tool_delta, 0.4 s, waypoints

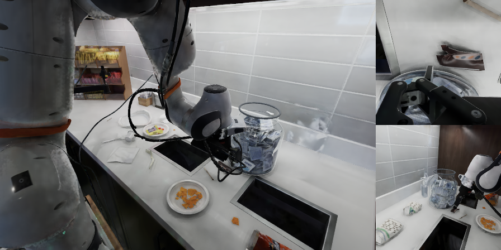R 146 498 602, 19 96 20, -72 0 69, 88. Camera 550, 0 48 88, 100 1 0

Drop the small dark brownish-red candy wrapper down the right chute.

R503496527494502478500
